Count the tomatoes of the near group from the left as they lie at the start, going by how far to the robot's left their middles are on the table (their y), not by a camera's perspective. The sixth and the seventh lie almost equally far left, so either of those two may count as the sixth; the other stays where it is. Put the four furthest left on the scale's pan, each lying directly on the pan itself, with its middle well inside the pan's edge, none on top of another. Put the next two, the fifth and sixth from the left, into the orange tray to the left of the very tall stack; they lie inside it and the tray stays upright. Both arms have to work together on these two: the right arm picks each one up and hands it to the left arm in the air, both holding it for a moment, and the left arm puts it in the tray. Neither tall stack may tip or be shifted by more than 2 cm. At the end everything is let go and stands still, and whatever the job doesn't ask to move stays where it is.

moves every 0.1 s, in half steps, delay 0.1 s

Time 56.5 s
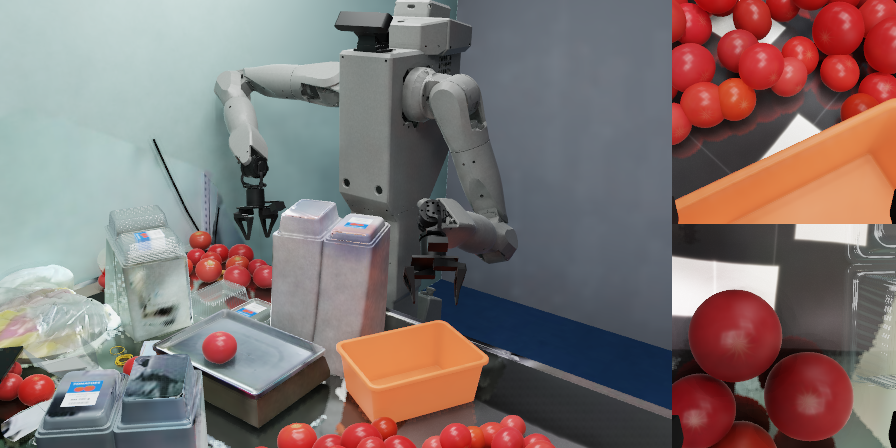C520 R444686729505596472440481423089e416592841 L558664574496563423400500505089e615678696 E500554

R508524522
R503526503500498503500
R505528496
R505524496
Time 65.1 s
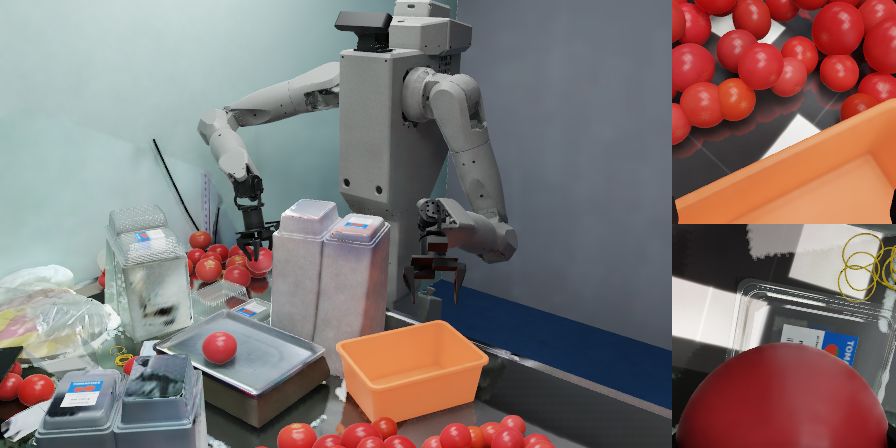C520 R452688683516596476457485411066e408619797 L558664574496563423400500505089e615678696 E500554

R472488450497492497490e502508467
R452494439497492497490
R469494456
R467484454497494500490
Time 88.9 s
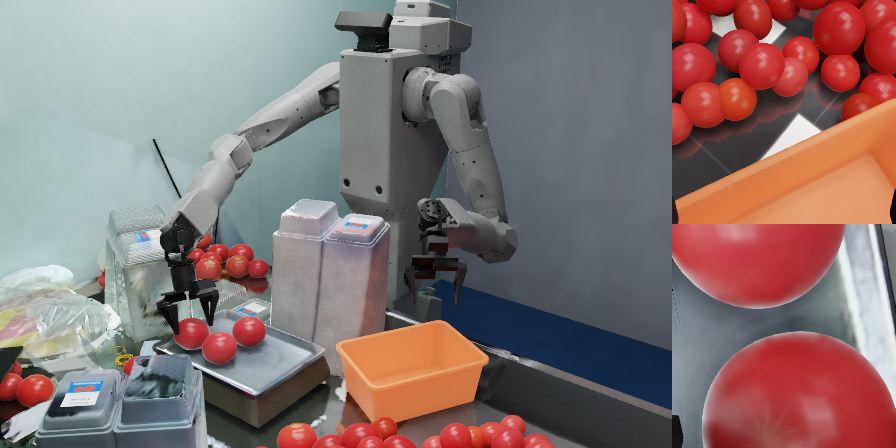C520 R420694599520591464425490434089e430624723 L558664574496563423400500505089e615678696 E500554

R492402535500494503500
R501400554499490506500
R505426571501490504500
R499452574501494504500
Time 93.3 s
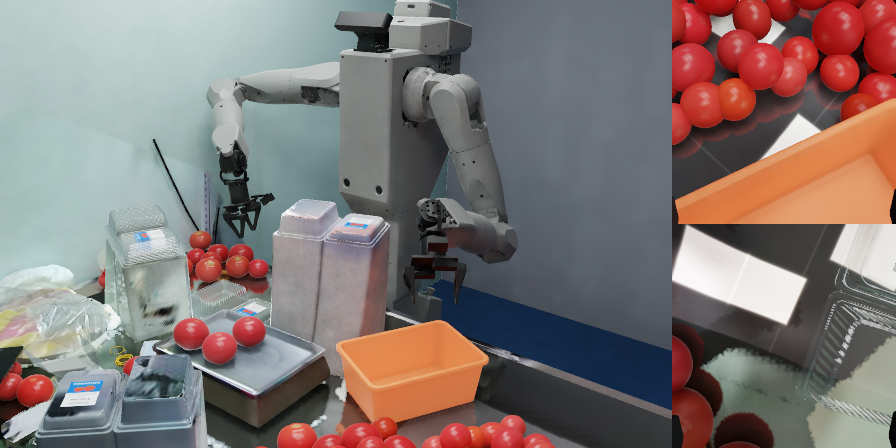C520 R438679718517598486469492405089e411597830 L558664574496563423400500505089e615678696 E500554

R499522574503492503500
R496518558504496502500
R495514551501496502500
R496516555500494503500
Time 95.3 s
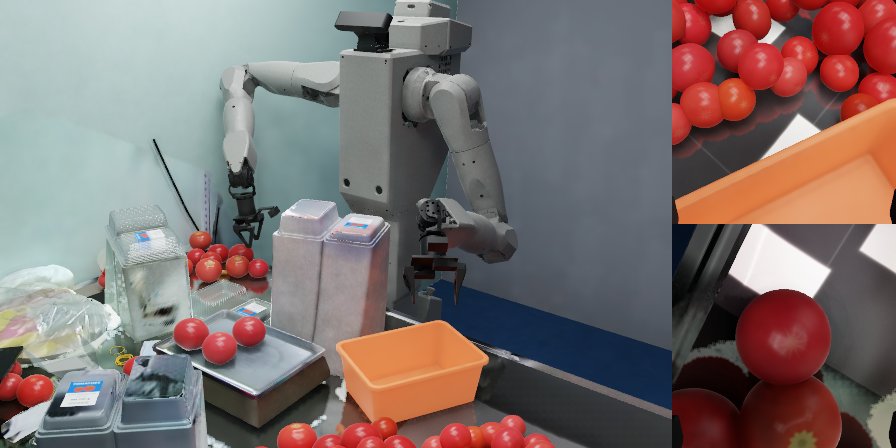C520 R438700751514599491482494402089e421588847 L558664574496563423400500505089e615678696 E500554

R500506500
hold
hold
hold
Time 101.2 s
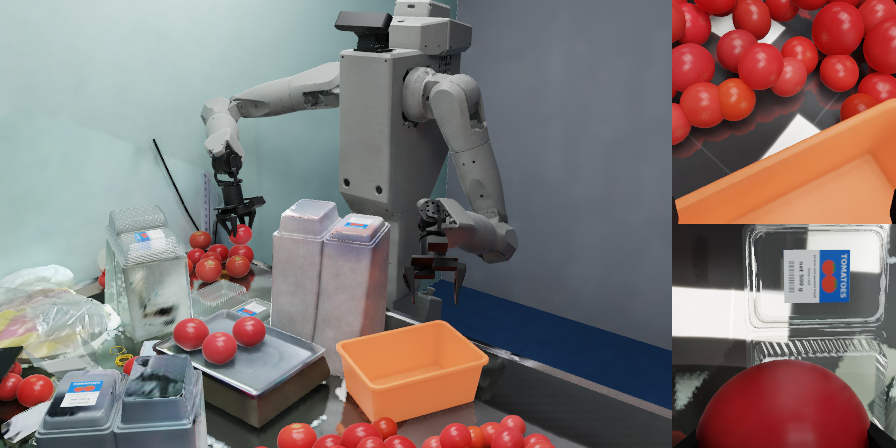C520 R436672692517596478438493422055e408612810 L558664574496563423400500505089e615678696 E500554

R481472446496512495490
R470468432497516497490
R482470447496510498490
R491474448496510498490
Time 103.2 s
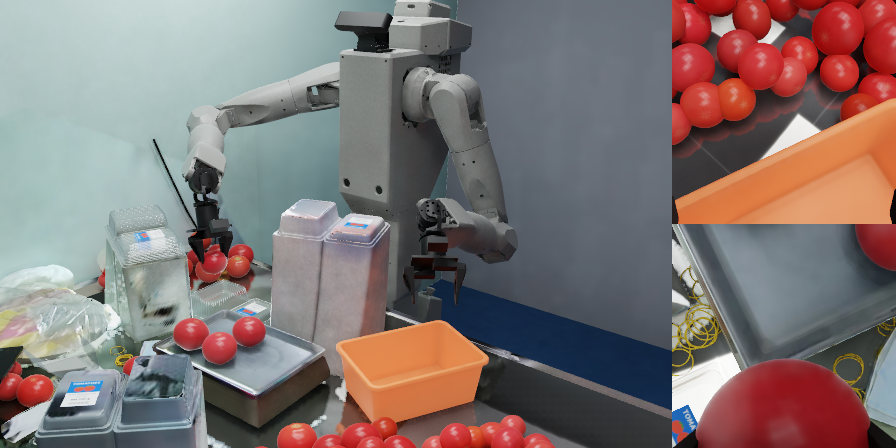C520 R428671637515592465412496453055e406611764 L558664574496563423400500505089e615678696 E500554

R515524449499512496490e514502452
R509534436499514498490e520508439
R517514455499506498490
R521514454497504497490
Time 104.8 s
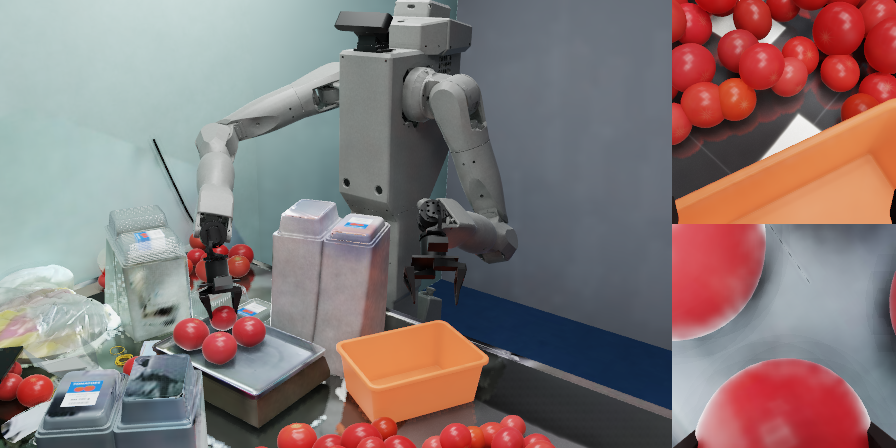C520 R435699617514591462405502469055e416620741 L558664574496563423400500505089e615678696 E500554

R497506497
R500506497
R500506497
R500508497
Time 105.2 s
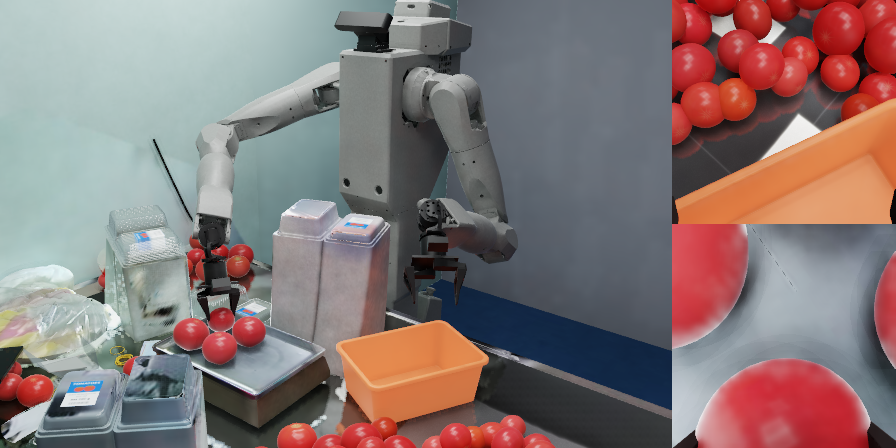C520 R434700616513591461405501470055e417620741 L558664574496563423400500505089e615678696 E500554

R500508497
R499502498500500500520
R499500498500500500520
R500498500500500500515
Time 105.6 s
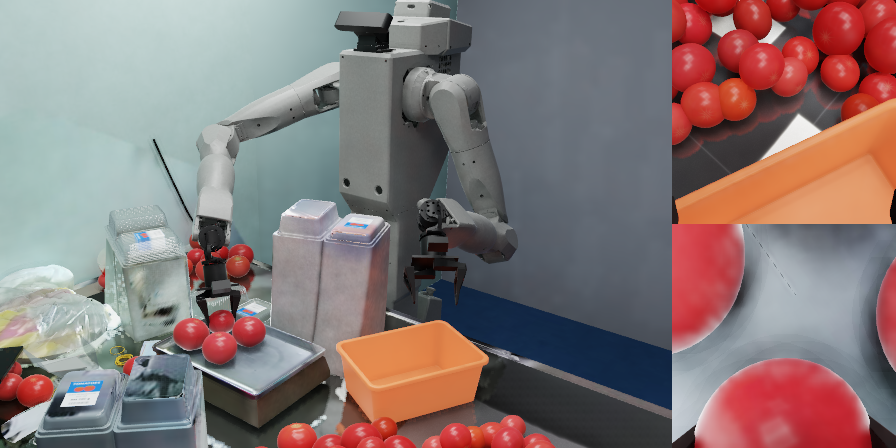C520 R434701615513591461405501470059e417620740 L558664574496563423400500505089e615678696 E500554

hold
hold
hold
hold
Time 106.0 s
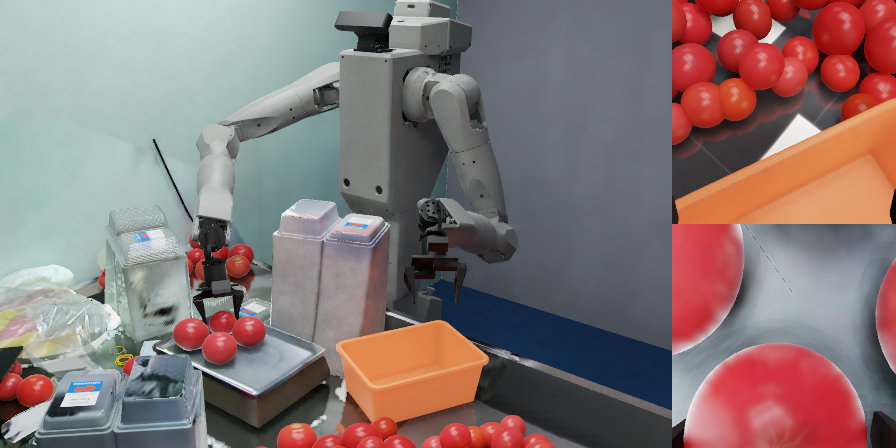C520 R434701615513591461405501470073e417620740 L558664574496563423400500505089e615678696 E500554

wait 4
R497484505
R496472511
R494454515
R487444516
R484422516498504501517
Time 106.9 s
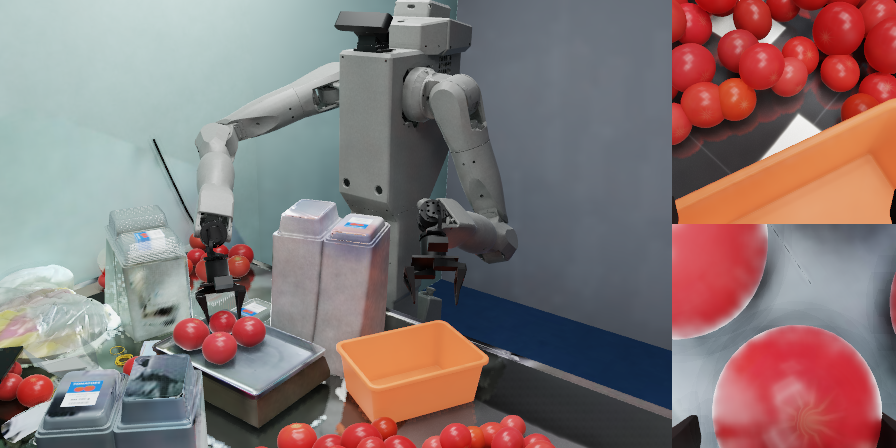C520 R435697618514591461405501469073e415619743 L558664574496563423400500505089e615678696 E500554

R486408514498504501517
R491400536500506500510e463446543
R489396556500508500500e456432557
R487402581500510503500
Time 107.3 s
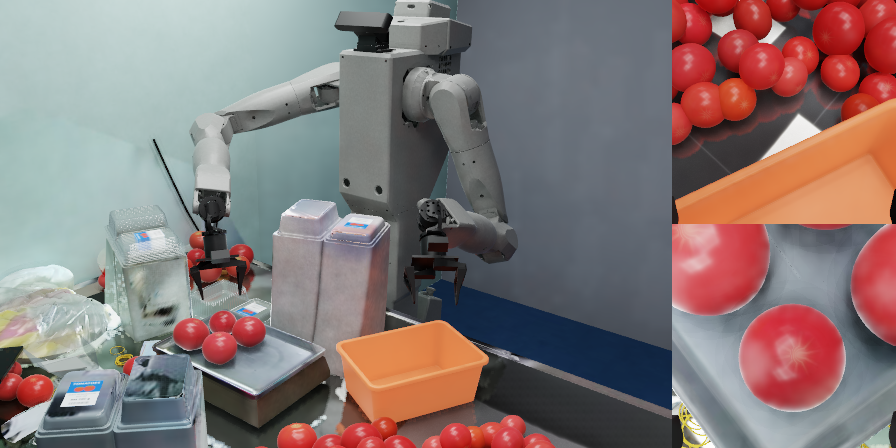C520 R434681622513591461404502472089e410612750 L558664574496563423400500505089e615678696 E500554

R480414595500512503500
R485440592501510502500
R485452580501508502500
R489458571501508502500
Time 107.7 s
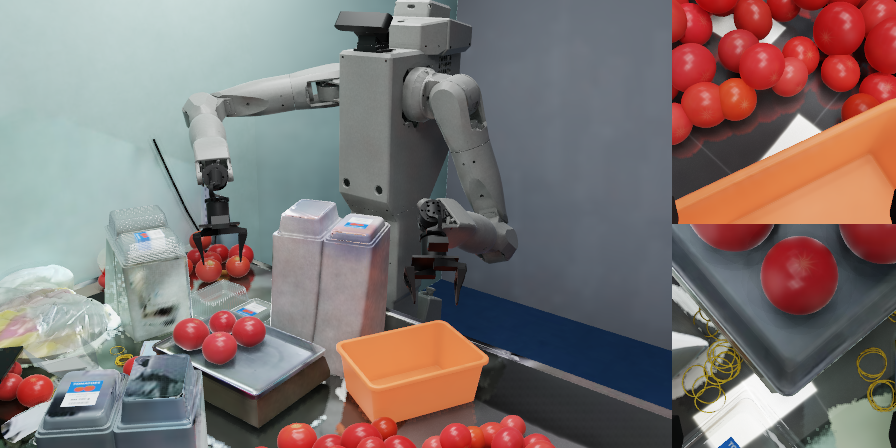C520 R432667639509591460402500479089e402600764 L559664574496563423400500505089e615678696 E500554

R498470548
R498472548498504501500
R497474559500506503500
R505474579502508499500
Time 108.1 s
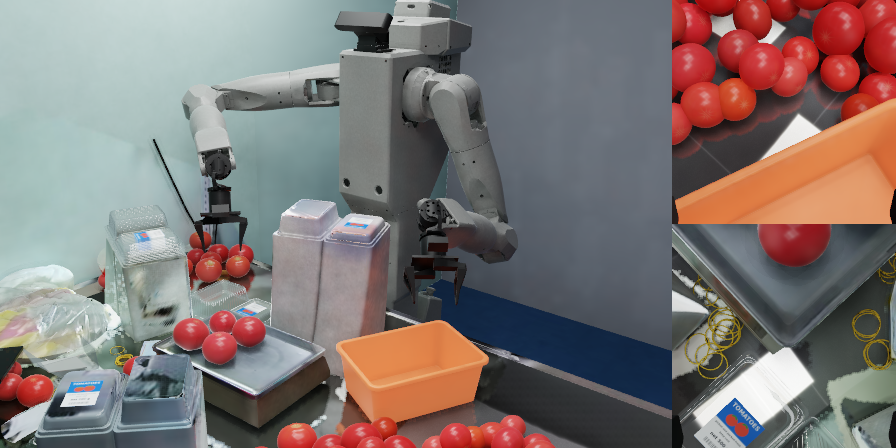C520 R432663650506592461401499483089e400596774 L558664574496563423400500505089e615678696 E500554

R495478553500506500500
R494486552500506500500
R501490561501508502500
R514490577502508499500
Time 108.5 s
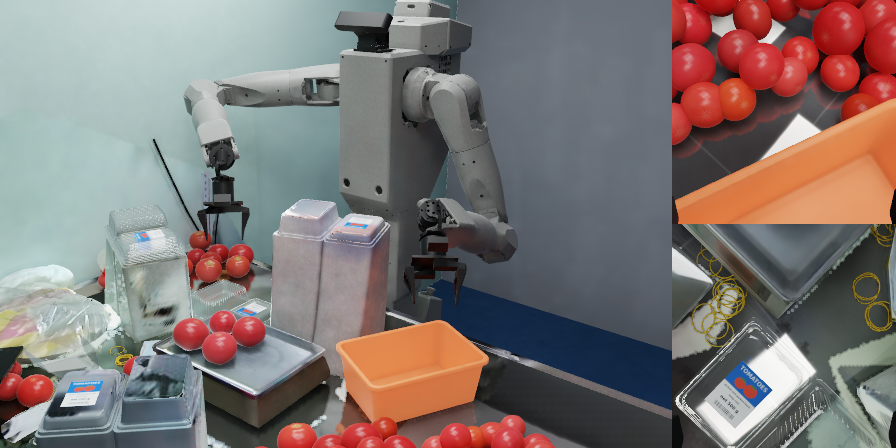C520 R432661661504592461401499488089e399593785 L558664574496563423400500505089e615678696 E500554

R503492557
R502500558500506500500
R507504565501508502500
R520506577502508499500
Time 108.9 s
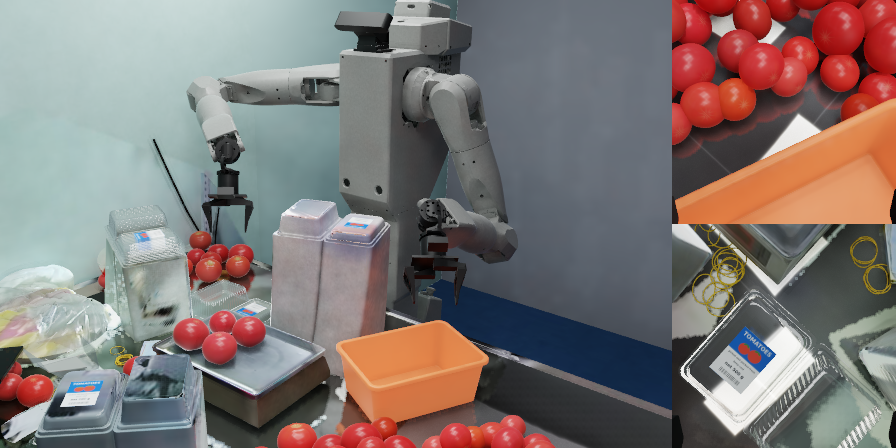C520 R432660673501592461400498492089e400593796 L558664574496563423400500505089e615678696 E500554

R509506558502506499500
R506510555502506499500
R511512561502508499500
R520514574502508499500
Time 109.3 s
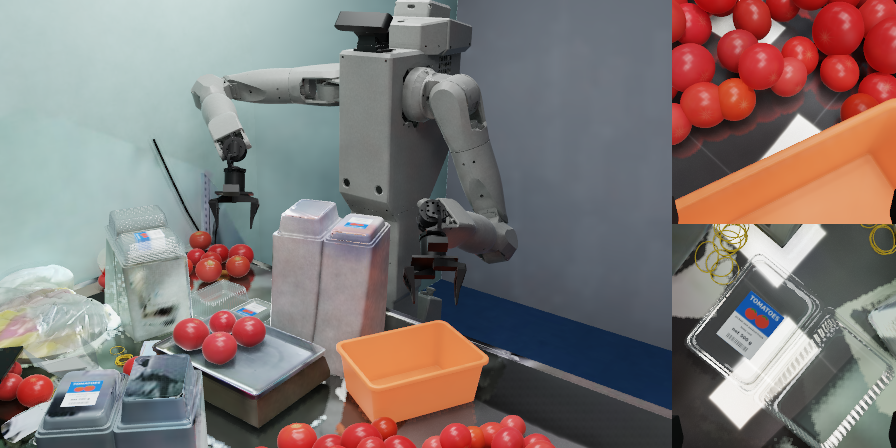C520 R434661684499592462400498496089e402593807 L558664574496563423400500505089e615678696 E500554

R512512558503506500500e518512553
R506514555503506500500e519512554
R513520562502508499500
R521532581503508497500
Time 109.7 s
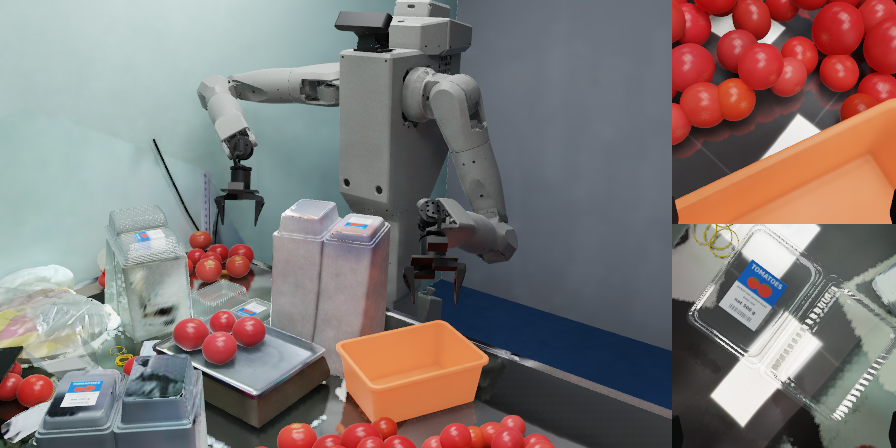C520 R436664695497592462400497501089e405594817 L558664574496563423400500505089e615678696 E500554

R508520560504508499500
R499514552501508502500
R504516559500506500500
R506520573500508500500
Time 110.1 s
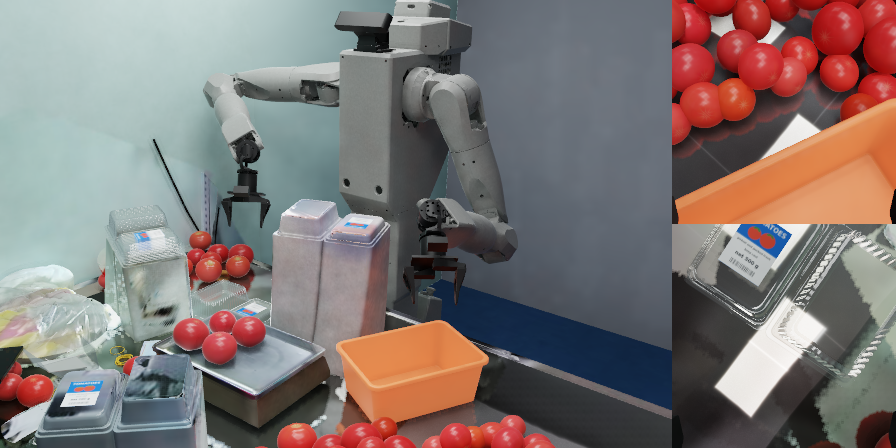C520 R438668707495593463400497506089e409593827 L558664574496563423400500505089e615678696 E500554

R504520561504508499500
R499516552503508500500
R497516557500506500500
R496522571500508500500
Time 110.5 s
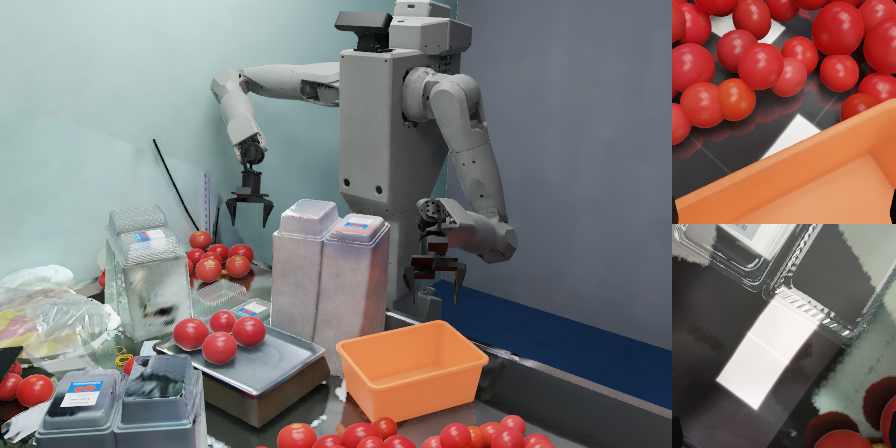C520 R439673718494593464401497510089e414591837 L558664574496563423400500505089e615678696 E500554

R496520561503508500500
R492518553503506500500
R491518554500506500500
R485524570500508500500
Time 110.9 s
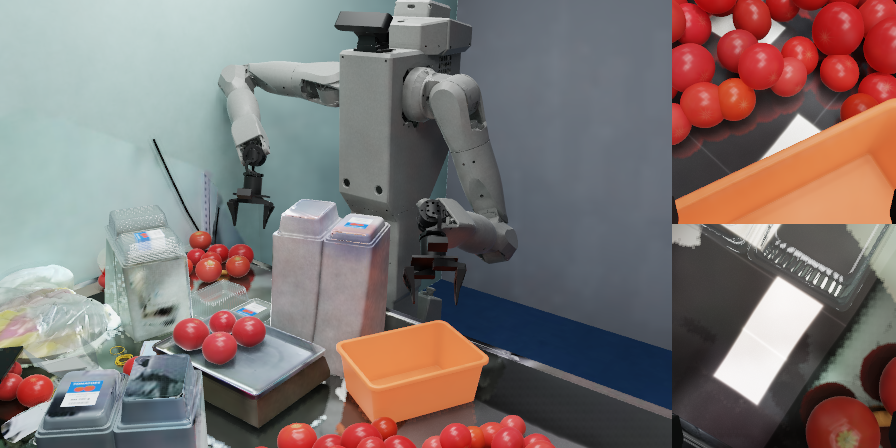C520 R438677729492593465401496514089e420587847 L558664574496563423400500505089e615678696 E500554

R489520559503508500500
R484520552503506500500e518460524
R481522552500506500500e514454520
R476536574502508499500e523442528
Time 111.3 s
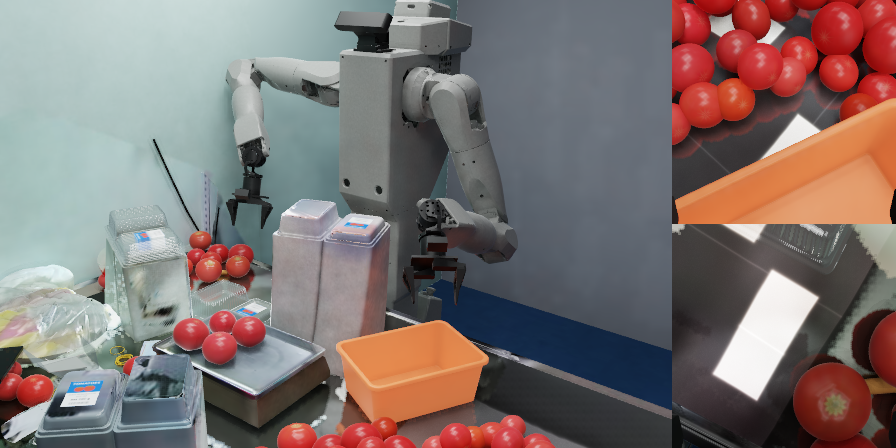C520 R435680737489593466402496518089e425583854 L558664574496563423400500506089e615678696 E500554

R482542585506508498500e524444529
R471550600507510499500e528440531
R462554604506510501500e528438531
R462556607506510501500e527440527
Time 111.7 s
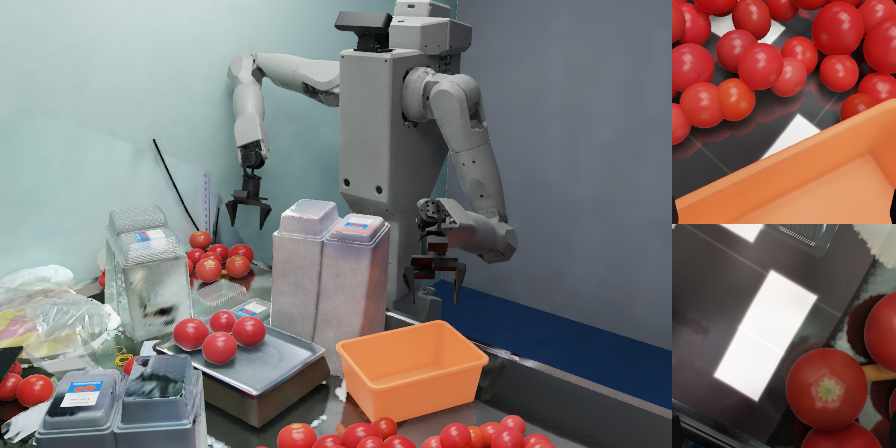C520 R433684744489593466402496521089e427579856 L558664574496563423400500506089e615678696 E500554

R467548592506508501500e522450521
R477548563506506501500e507476505
R486542530
R496534501
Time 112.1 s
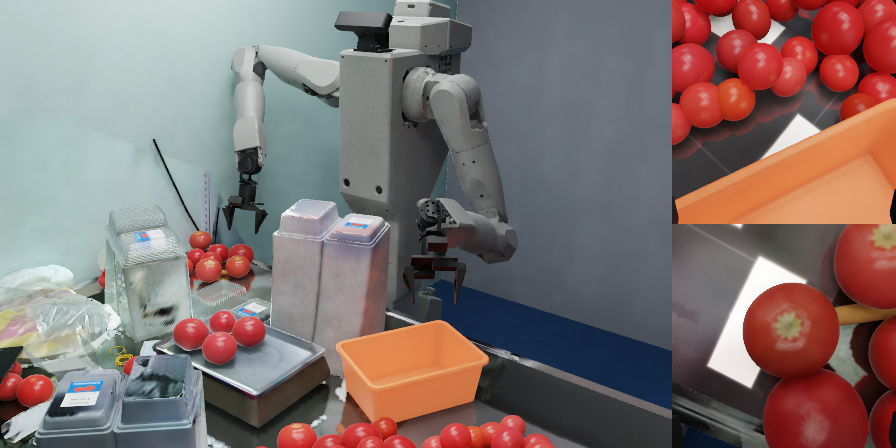C520 R428693758488594470403496525089e430573859 L558664574496563423400500506089e615678696 E500554

R498524491
R495518497500502500500
R494516499
R496514498
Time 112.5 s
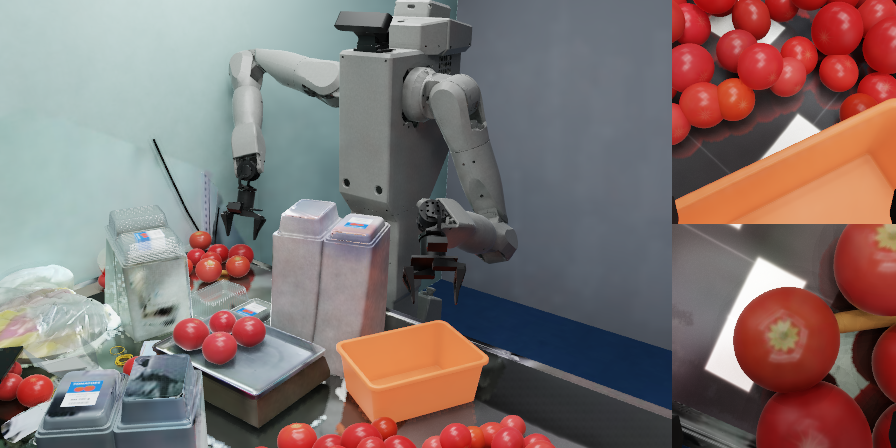C520 R427697757487594469403495525089e428576857 L558664574496563423400500506089e615678696 E500554

R497514500
R497514500
R497514500
R499508498
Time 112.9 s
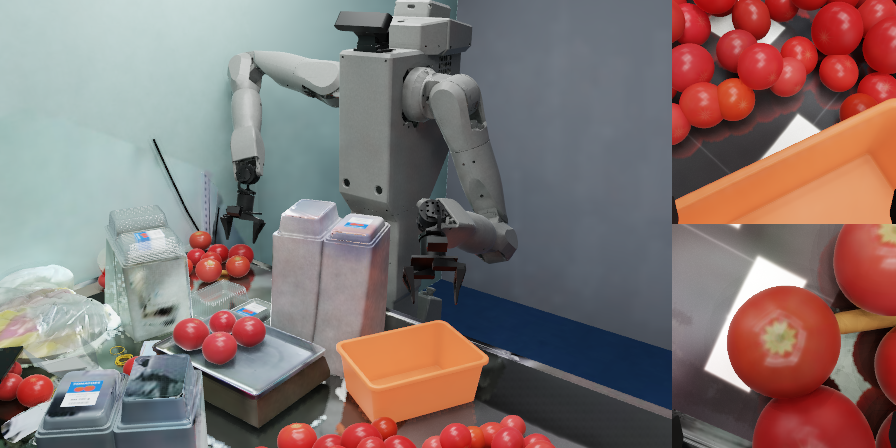C520 R426700757487594469403496526089e427578856 L558664574496563423400500506089e615678696 E500554

hold
hold
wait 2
R495526491
R492552481
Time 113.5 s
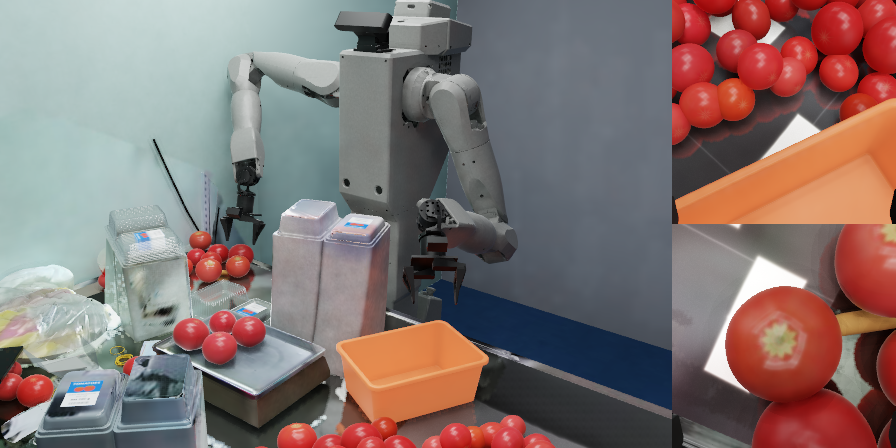C520 R426702757487594469403496526089e426579855 L558664574496563423400500506089e615678696 E500554

R495556478
R501546476
R497540481
R495536488
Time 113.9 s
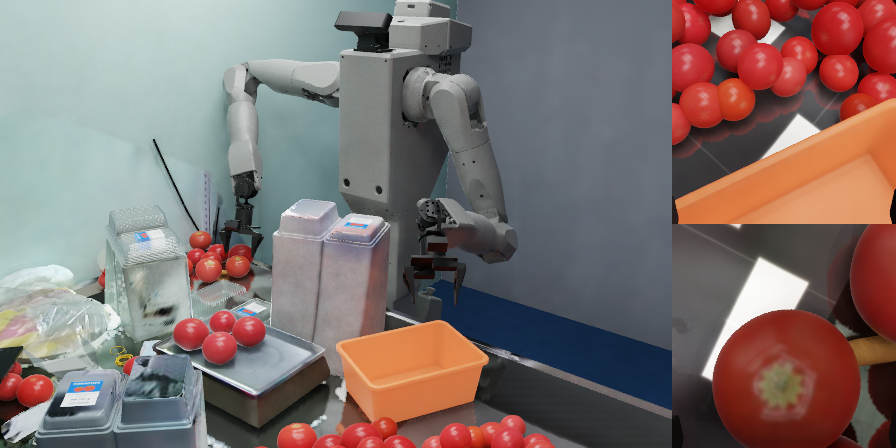C520 R425712753488594469403496526089e423587850 L558664574496563423400500506089e615678696 E500554

R497530490
R500522490
R498516491
R498512494
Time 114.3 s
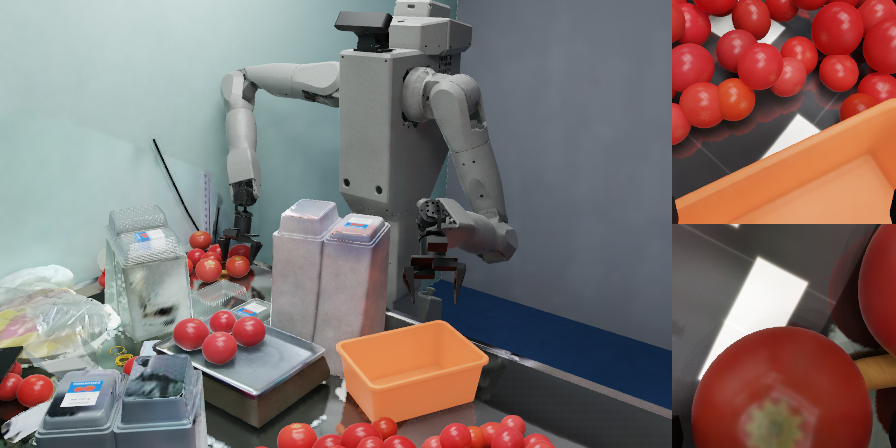C520 R424717751488594469403496526089e421592847 L558664574496563423400500506089e615678696 E500554

R499512496
R499512496
R499514496
R498510494
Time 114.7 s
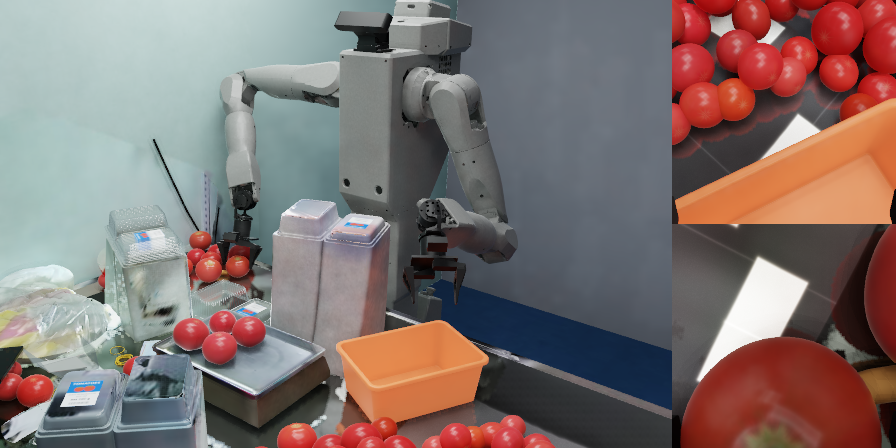C520 R424720750488594469403496526089e420594846 L558664574496563423400500506089e615678696 E500554

R499504496500502500490
R499500498500502500490
R500498500500500500481
R500498500500500500481
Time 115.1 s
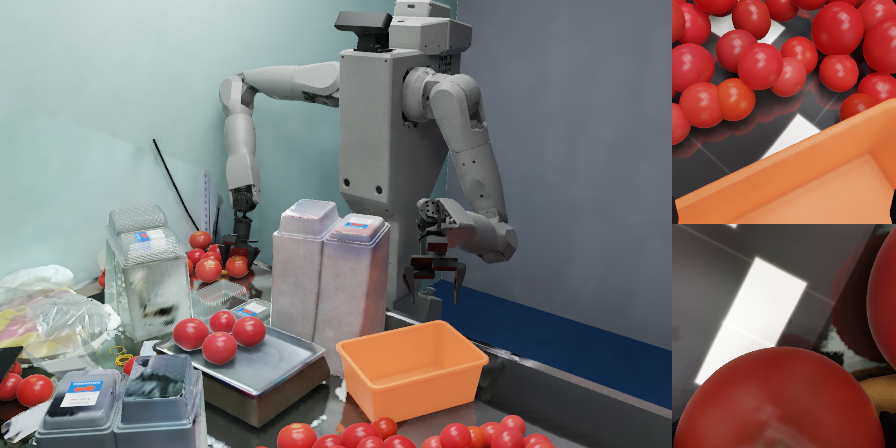C520 R423721750487594469404495526076e420596845 L558664574496563423400500506089e615678696 E500554

R498498501500500500481
R498498501500500500481
R498498501500500500481
R498498501500502500490
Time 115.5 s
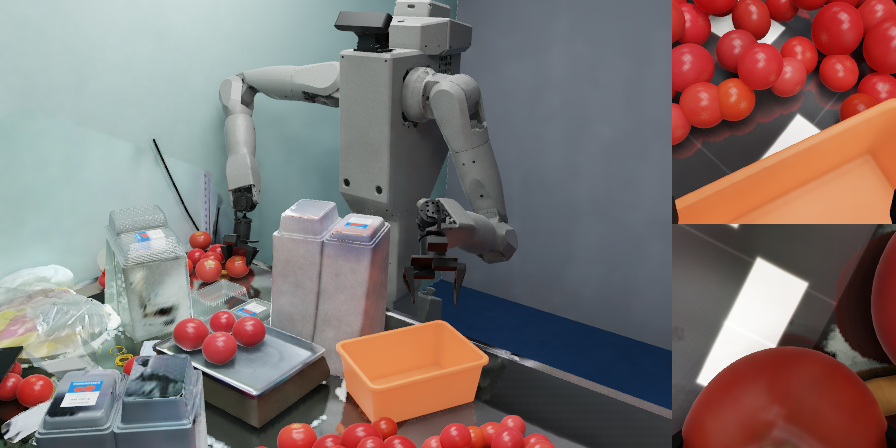C520 R424722750487594469404496526065e420596845 L558664574496563423400500506089e615678696 E500554

R498496501500500500490
R498496501500500500490
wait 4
R498486501 L502476522498508501500
R500474500 L503456544498518501500
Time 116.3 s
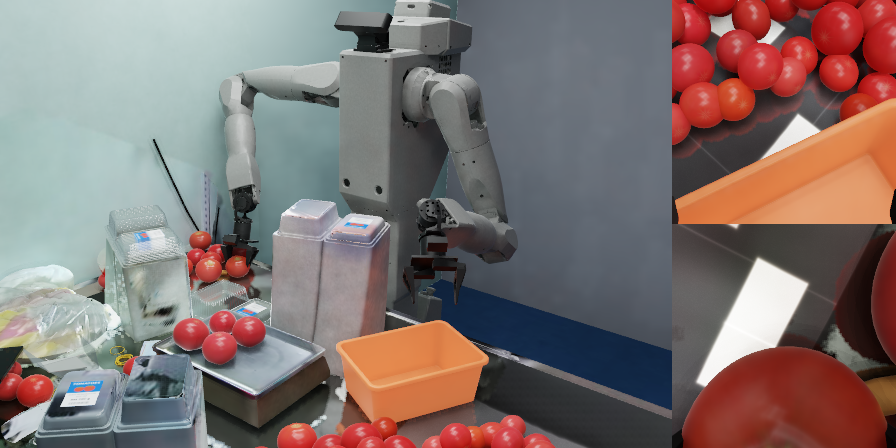C520 R424722750487594469404496526065e420595845 L558664574495564423400499506089e616677696 E500554

R497470500 L507454546497518500500
R499450498 L511448545497520497500
R496430495 L503442557498526501500
R494404492494494505490 L492430566497534503500
